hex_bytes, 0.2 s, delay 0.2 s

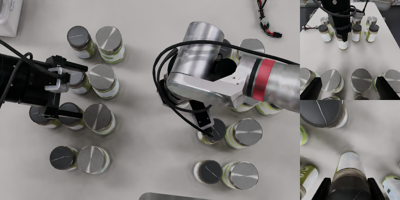R 74 846 181, 0 100 0, -91 -1 -42, 57. L -152 756 160, 83 55 -6, -9 2 -100, 88. Camera 967, 0 98 19, 100 0 0

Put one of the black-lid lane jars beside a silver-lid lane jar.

7E388F8018017EF8D5862800800800800800800000
